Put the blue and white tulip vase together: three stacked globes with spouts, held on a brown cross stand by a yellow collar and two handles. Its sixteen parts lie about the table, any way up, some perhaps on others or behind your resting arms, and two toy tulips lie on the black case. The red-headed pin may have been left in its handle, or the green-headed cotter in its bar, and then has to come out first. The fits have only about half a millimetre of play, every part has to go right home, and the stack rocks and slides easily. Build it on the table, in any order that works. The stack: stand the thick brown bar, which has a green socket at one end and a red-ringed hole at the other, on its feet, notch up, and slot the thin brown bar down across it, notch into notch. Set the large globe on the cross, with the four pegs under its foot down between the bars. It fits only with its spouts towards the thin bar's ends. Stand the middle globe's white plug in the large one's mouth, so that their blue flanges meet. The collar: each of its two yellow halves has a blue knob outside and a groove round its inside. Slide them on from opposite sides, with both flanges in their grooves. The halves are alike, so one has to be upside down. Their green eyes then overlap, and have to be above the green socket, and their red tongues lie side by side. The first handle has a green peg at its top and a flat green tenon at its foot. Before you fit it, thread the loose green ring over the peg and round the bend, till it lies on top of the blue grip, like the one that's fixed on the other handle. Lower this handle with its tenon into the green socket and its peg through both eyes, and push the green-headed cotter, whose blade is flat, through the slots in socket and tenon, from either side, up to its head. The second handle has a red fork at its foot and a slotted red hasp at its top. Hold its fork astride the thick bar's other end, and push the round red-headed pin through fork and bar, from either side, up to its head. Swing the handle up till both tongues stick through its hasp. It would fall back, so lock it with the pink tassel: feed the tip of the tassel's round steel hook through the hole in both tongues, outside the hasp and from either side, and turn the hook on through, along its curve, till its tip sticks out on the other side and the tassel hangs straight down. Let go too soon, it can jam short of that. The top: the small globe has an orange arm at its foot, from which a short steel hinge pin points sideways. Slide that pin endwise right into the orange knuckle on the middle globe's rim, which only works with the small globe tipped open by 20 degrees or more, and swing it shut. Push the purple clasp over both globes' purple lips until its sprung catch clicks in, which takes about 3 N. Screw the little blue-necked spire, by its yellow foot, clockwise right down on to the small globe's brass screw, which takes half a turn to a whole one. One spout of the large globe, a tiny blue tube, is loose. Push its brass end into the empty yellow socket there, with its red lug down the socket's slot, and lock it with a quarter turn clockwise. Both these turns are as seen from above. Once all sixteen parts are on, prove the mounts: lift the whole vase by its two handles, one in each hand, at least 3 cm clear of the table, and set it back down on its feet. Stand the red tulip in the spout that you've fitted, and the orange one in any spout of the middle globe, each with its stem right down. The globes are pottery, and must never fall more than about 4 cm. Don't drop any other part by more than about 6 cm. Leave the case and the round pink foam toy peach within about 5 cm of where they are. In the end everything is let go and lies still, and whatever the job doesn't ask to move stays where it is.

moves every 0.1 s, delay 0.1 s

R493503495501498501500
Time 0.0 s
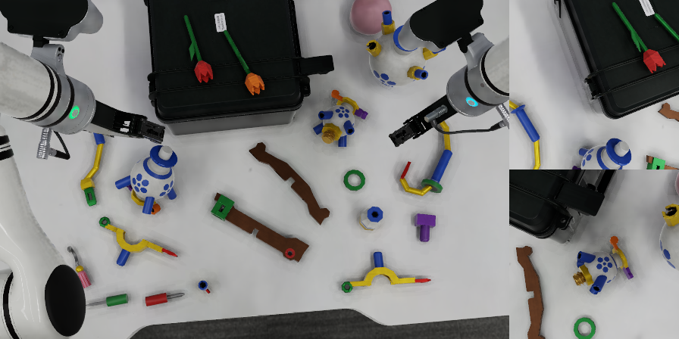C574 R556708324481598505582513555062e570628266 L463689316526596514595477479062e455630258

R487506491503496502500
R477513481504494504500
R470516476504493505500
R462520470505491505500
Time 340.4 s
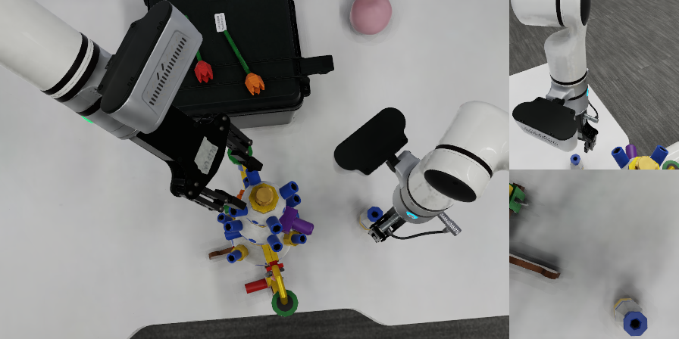C574 R550724293500600501577499564040e590619267 L499659291565571473462500408040e424596266

R489522508499500500500
R490523506
R490523505
R493521502499501501500
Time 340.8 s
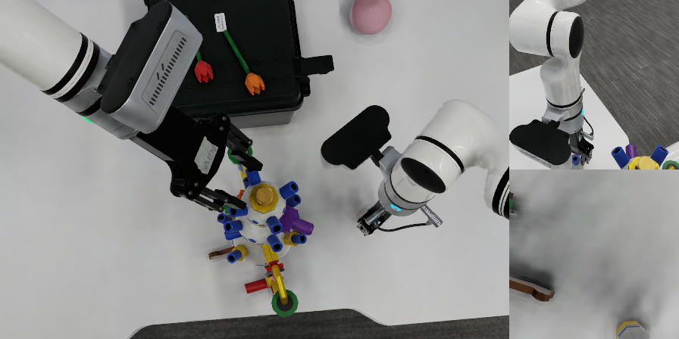C574 R547734298501600500577499564040e582624266 L499659291565571473462500408040e424596266

R494518500
R497514499
R497511499
R498506499
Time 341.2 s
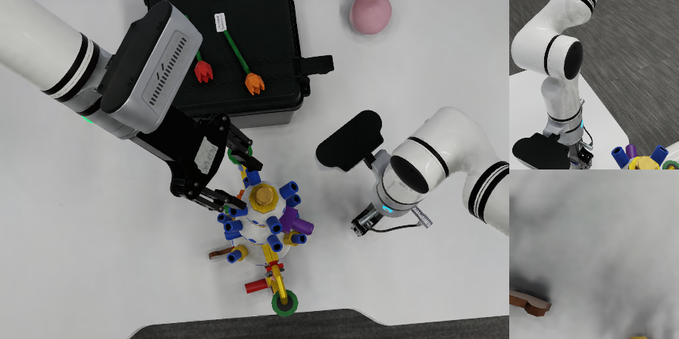C574 R546740298500600500578500563040e576628265 L499659291565571473462500408040e424596266

R498502499
R499501499500500500460
R499501499500500500460
R499500500500500500472
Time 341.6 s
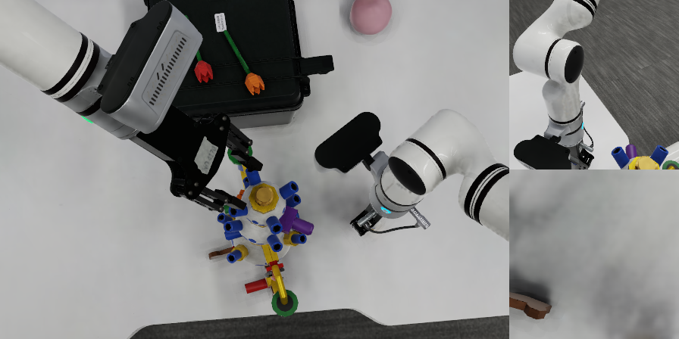C574 R546741298500600500578500563030e575628265 L499659291565571473462500408040e424596266

R499500500500500500471
R499501500500500500471
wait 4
R499490499 L493506498499498498500
R499480499500499500490 L485511495498496497500
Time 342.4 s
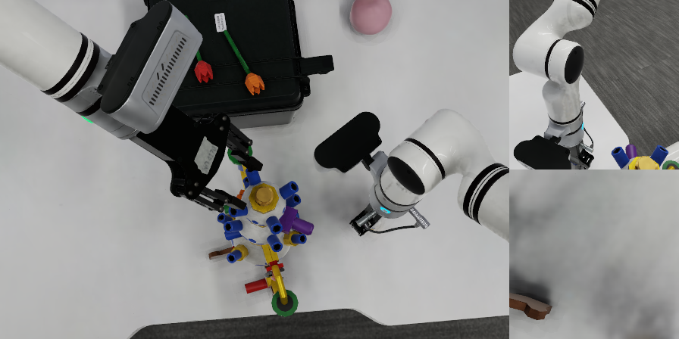C574 R546740298500600499578500562030e576628265 L499659291566570473462500408040e423596265

R500469501500493500490 L473519494496494496500
R500462502500489500490 L469521492495493494500
R496456502500485500490 L465524490493492494500
R495453503501482500490 L465524490493492493500
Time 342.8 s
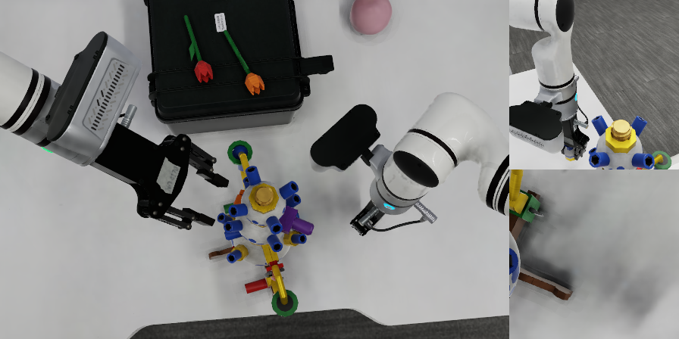C574 R544728296499600498570502571030e582621268 L489666287572564475469498405040e415603259

R493452503501480501490 L470521491494493494500
R493452502500479501490e508478507 L475518491494494495500
R492453501500479500490e504480506 L483512494495495496500
R493456499500478500490 L486511495496496497500
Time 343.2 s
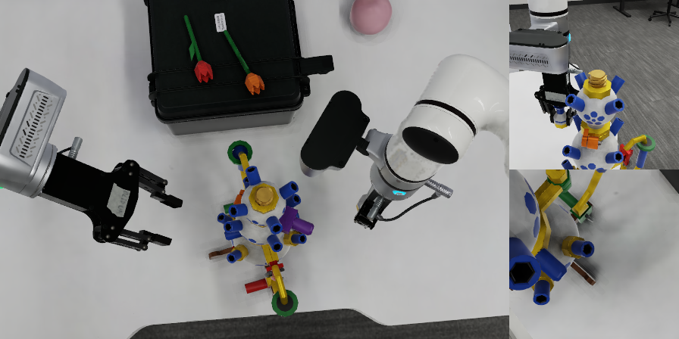C574 R540709296498600498547503588030e585612272 L477674284579556477477493403040e411610253

R491458499501476500490 L493506497
R490459501501476501490 L498502498
R488462500500474501490
R489464500501474501490
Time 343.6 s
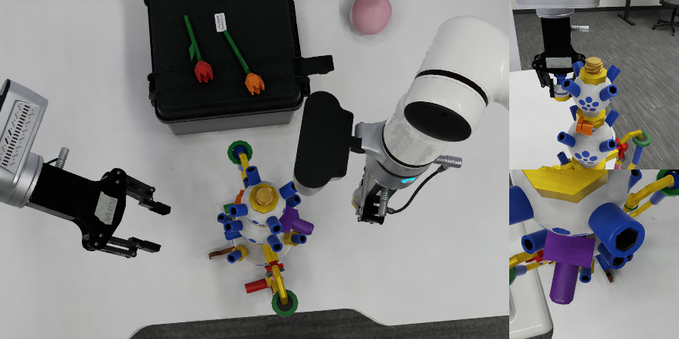C574 R535692295498600497512503599030e584603274 L475675283581554478479492403040e411612252

R488466499501474501490
R489467499501474501490
R488468499501474501490
R488469499501473501490
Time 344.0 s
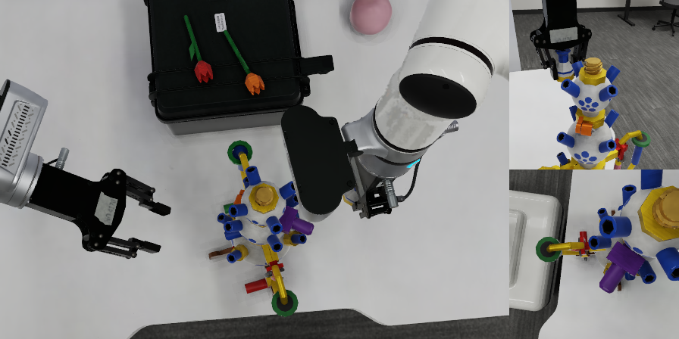C574 R530679294497600497473502596030e581595276 L475675282581554478479491403040e411612252

R488471500501473501490e488490503
R488472500501473501490e487491503
R489476497501473500490
R486476497501473501490
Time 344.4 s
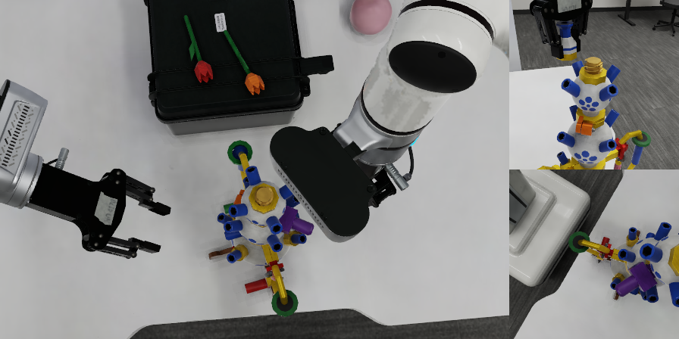C574 R526667293496600497436500577030e577590277 L474676283581554478479491403040e411612252

R486477498501472501490
R487477498501472500490
R486479498501472500490
R485480498501471501490
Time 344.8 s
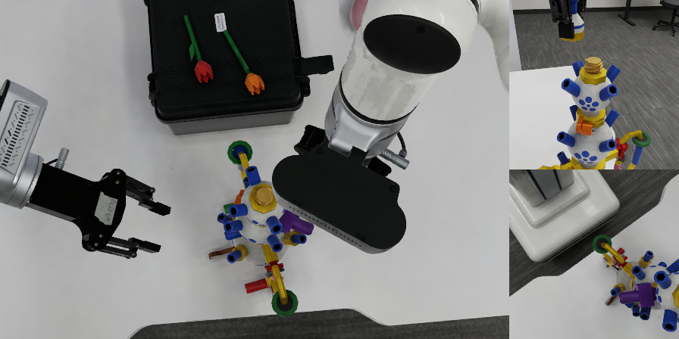C574 R520658292497600497410499544030e571585277 L474676283581554478479491403040e411612252

R486482497501471501490
R486483497501471500490
R486486497502471500490
R485488497502471500490e482497499
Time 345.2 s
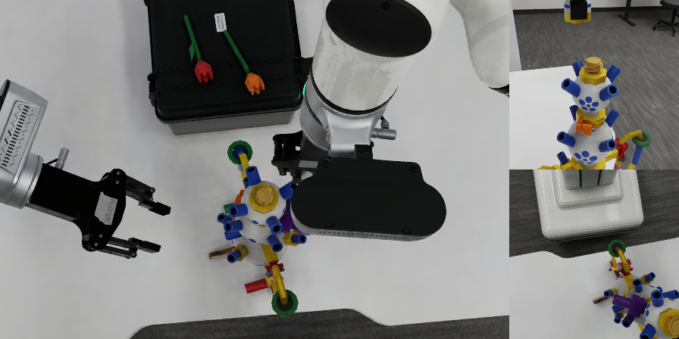C574 R515651291497600497400497501030e565581277 L474676283581554478479491403040e411612252

R486492496501470500490e482499499
R486498496501469499490
R486503497502470499490
R486506497502471499490
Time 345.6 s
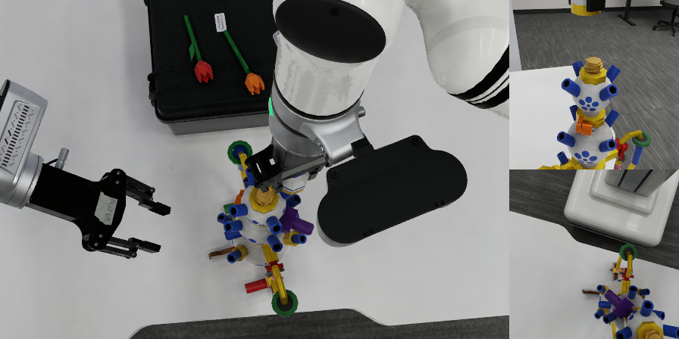C574 R510648290498600499410498457030e559580276 L474676283581554478479491403040e411612252

R488509498501474499490
R489511498501478499490
R491513498501483499490
R492514498501485500490
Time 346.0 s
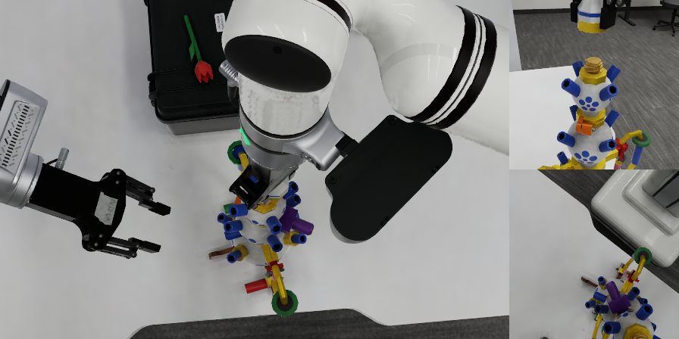C574 R505651289500600500431500428030e554581275 L474676283581554478479491403040e411612252

R496515499500491500490
R499517499500497499490
R500512500
R499505499
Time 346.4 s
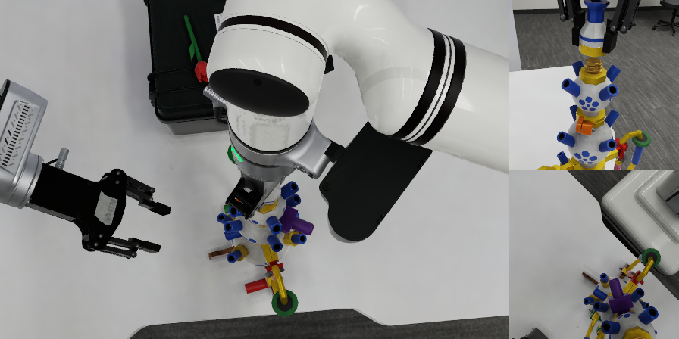C574 R504657289500600501439501421030e553584275 L474676283581554478479491403040e411612252

hold
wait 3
R499503500
R500505500
R500506500
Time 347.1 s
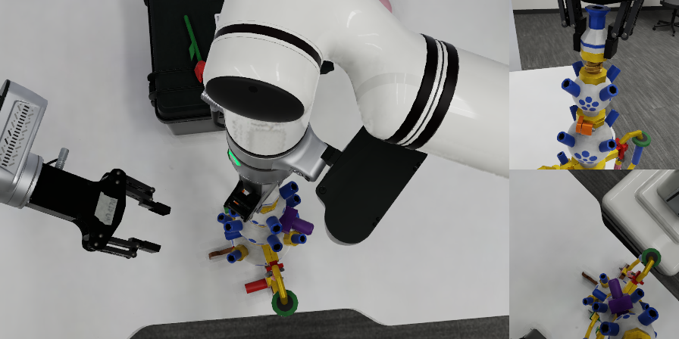C574 R503658289500600501439501421030e553585275 L474676283581554478479491403040e410612252

R500505500
R500505500
R500505500
R500503500
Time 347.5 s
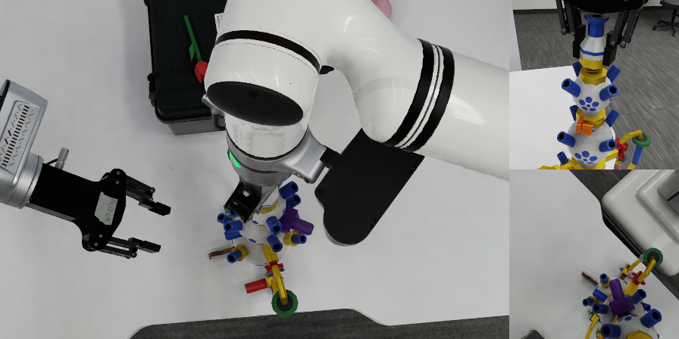C574 R503660289500600501439501421030e553586275 L474676283581554478479491403040e410612252

hold
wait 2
R500502499
R500503499
R500503500
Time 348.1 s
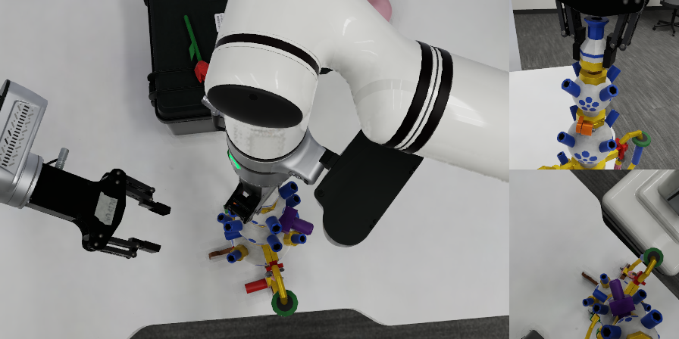C574 R503660289500600501439501421030e553586275 L474676283581554478479491403040e410612252

R501504500
R501504499
R501504499
R501504499
R501504499
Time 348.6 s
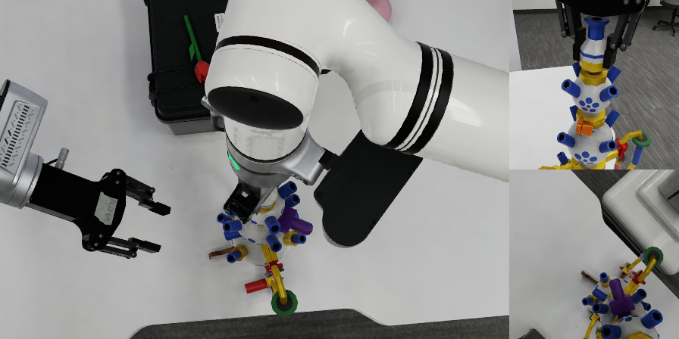C574 R503660289500600502439501421030e553586275 L474676283581554478479491403040e410612252

R501504499
R502504499
R502504499
R501504499
R502504500
R502504500
R501504499
R501504499
R502504499
R501503500499507500490
R500501500499513500490
R500502500499523500490
R500502499500531500490
R501503499500537500490
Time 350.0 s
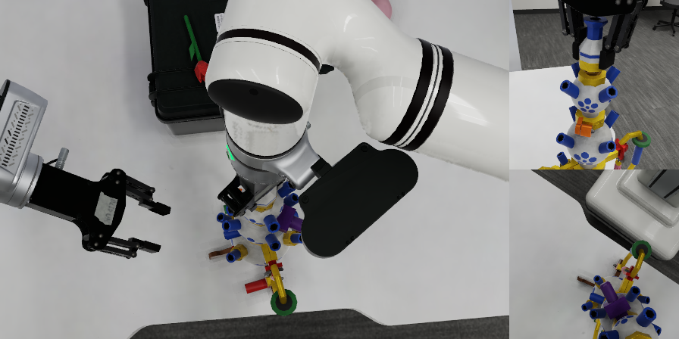C574 R503660289500600501420500440030e553586275 L474676283581554478479491403040e410612252

R501503499500540499490
R501503499500541499490
R501504499500541500490e497509500
R502504499499542500490e498511500
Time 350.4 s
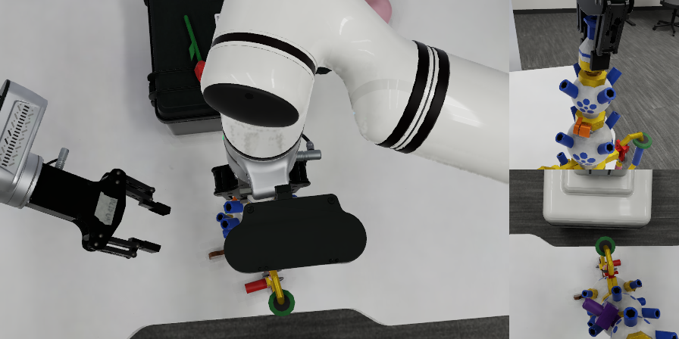C574 R502660289500600502400500497030e552587275 L474676283581554478479491403040e410612252

R503505498499542499490
R502504498499542499490
R501504498499541500490
R501504498500542500490
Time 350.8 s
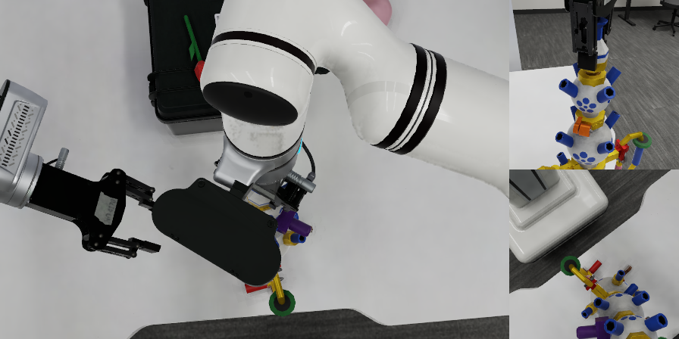C574 R503660289501600502414500551030e552589275 L474676283581554478479491403040e410612252

R501504499500542500490
R501504498499541500490
R501504499499541500490
R501504499500542500490e497510499
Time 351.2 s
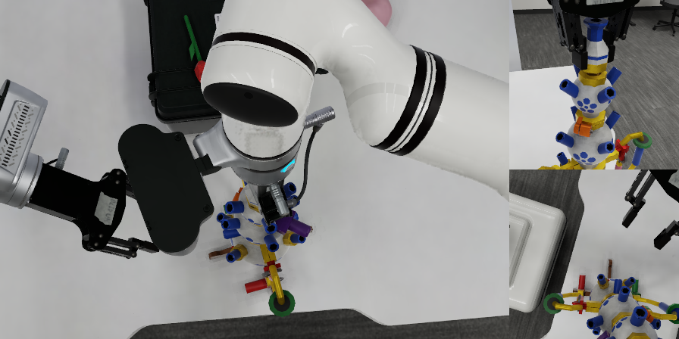C574 R503661289501600501469499595030e552590275 L474676283581554478479491403040e410612252

R501504499500542500490e497511499
R502505498499541499490
R502505498499542499490
R502504499500542499490
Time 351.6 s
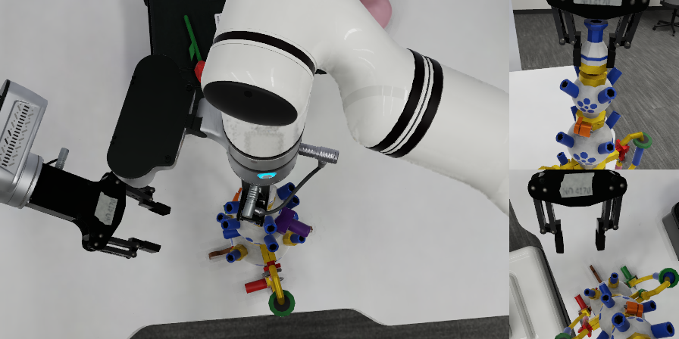C574 R503661289501600500532499595030e551592275 L474676283581554478479491403040e410612252

R501504499500542500490
R501504499500542500490
R502504499499541500490
R502504499499542499490
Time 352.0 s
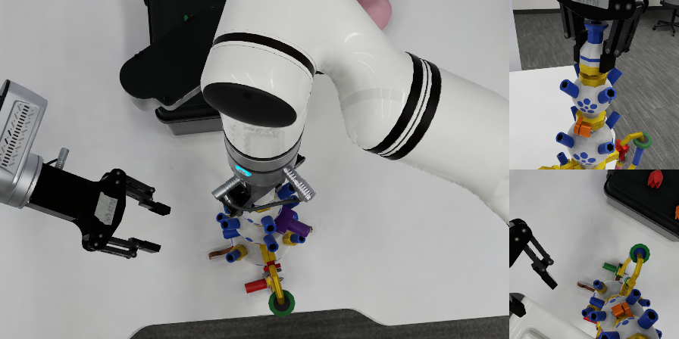C574 R503661289500600500583500556030e550594275 L474676283581554478479491403040e410612252

R502504499500542499490
R501504498500541499490
R502504499500542500490
R502504498499542500490
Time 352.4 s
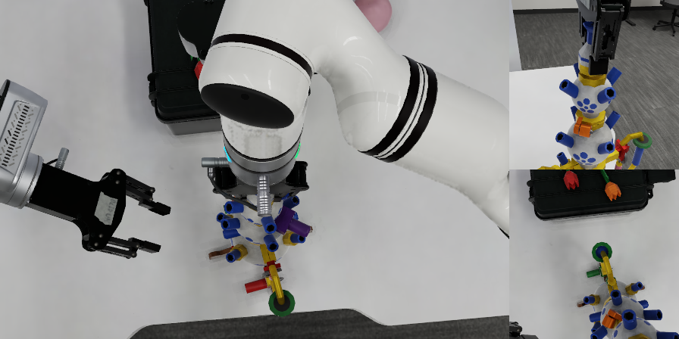C574 R503661289500600501600500495030e550595275 L474676283581554478479491403040e410612252

R502504498499541500490
R501504498499541500490
R501504498499541500490
R500504498499538500490
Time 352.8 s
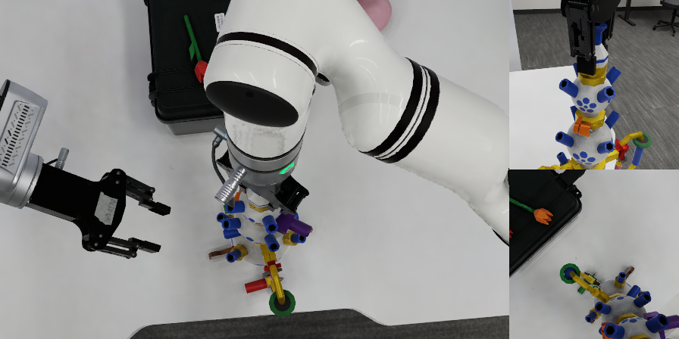C574 R503662289500600500577501437030e550597274 L474676283581554478479491403040e410612252

R500504499500534500490
R501504499500529499490
R501504498499525499490e502498501
R501504498499520500490e503496501
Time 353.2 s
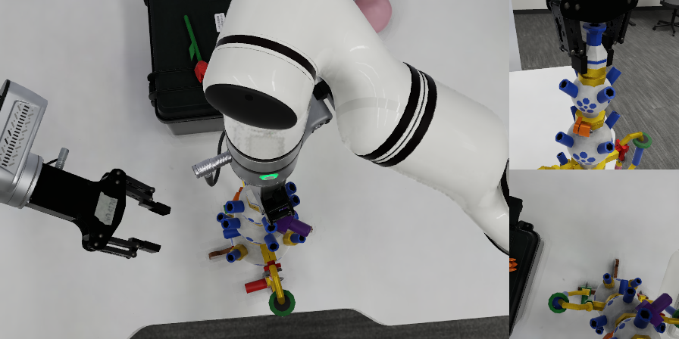C574 R503662289500600501539501408030e549598274 L474676283581554478479491403040e410612252

R500503500500515501490
R501503500500507500490
R501503500
R501503500
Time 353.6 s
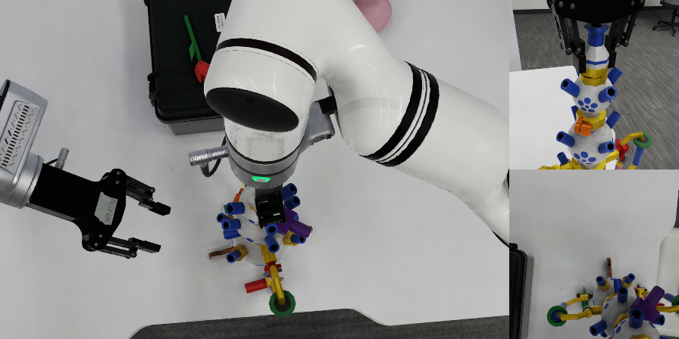C574 R503662289500600501522501403030e550597274 L474676283581554478479491403040e410612252

R501503500
R501503500
R501503500
R501503500
R501503500
R501503500
R501503500
R501503500
R501503500
R501503500
R500502500499508500490
R500501500499514499490
R500502499499524499490
R500502499500531500490
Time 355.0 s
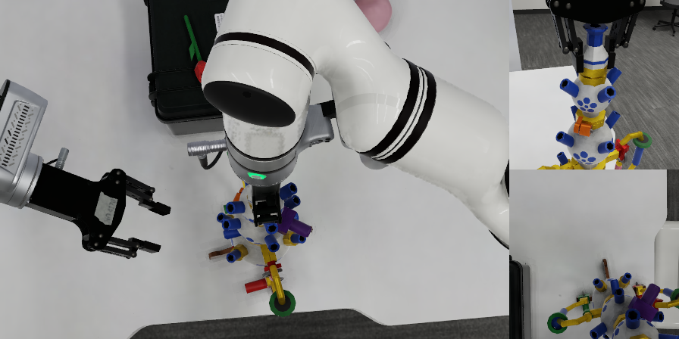C574 R503662289500600500506500400030e549597274 L474676283581554478479491403040e410612252

R500502499500537500490
R501502499500541500490
R501502499500542500490
R501502499500542500490e501500500
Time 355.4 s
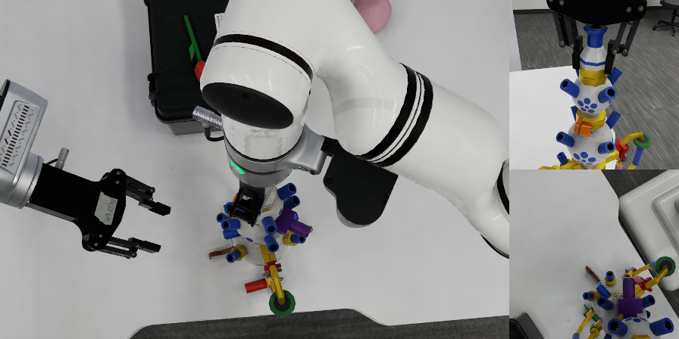C574 R503662289500600501450501413030e548599274 L474676283581554478479491403040e410612252

R500502499500538500490e502499501
R500502500500534500490
R501502500500529500490
R501501499499525500490
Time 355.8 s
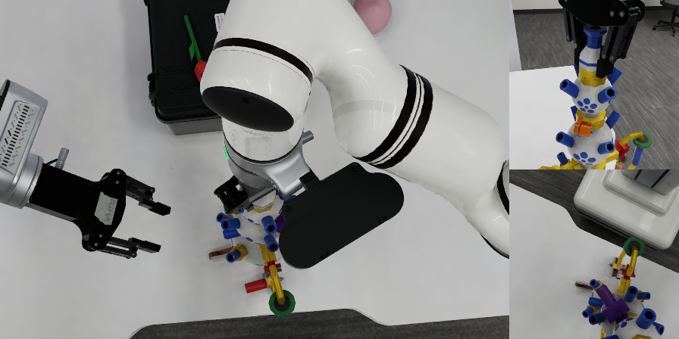C574 R503662289500600502412501453030e548599274 L474676283581554478479491403040e410612252

R501501499499520500490
R500502499500515500490
R500501499500508500490
Re503496501
